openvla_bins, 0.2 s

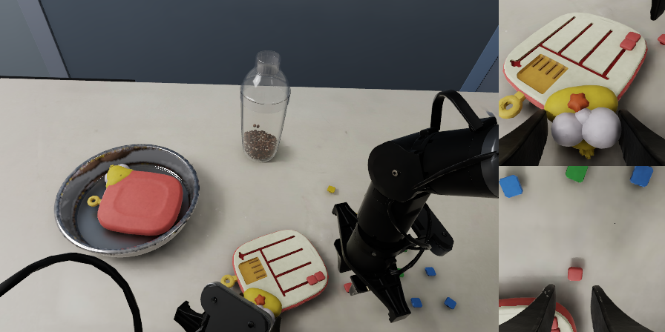R 153 166 497, -5 68 73, 26 72 -65, 26. L 9 208 472, 41 -15 90, 85 41 -32, 56. Camera 509, 4 -68 -73

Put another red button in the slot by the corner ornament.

129 131 131 128 128 127 69 128 128 128 128 128 128 41
